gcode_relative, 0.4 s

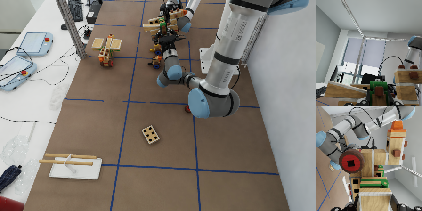R 409 10 305, 24 97 11, 22 -16 96, 63. L 397 112 332, 21 -95 24, -97 -17 18, 32. Camera 385 1124 1007, 2 -57 -82, -100 -4 0

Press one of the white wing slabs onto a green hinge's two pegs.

T1 G91 G1 X-0.1 Y4.2 Z1.0 A0.0 B0.0 C0.0 S23.6
T2 G91 G1 X0.0 Y0.0 Z0.0 A0.0 B0.0 C0.0 S0.0
